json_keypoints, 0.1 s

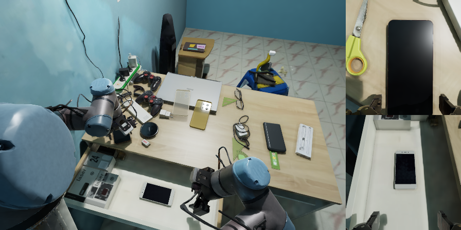R 370 -23 46, 1 39 -92, 100 -2 0, 88. L 555 350 19, 0 -1 -100, 53 -85 1, 88. Camera 151 7 762, 61 15 -78, 24 -97 1
{"right": {"points": [369.1, -69.2, 157.0, 316.4, -21.6, 46.3, 424.0, -23.5, 46.6]}, "left": {"points": [554.4, 350.3, 138.9, 583.2, 304.1, 19.3, 526.0, 395.2, 18.6]}}

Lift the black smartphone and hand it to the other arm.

{"right": {"points": [369.0, -69.4, 156.8, 316.4, -21.7, 46.1, 424.0, -23.5, 46.5]}, "left": {"points": [554.3, 350.2, 127.3, 583.1, 304.0, 7.6, 526.1, 395.2, 7.0]}}
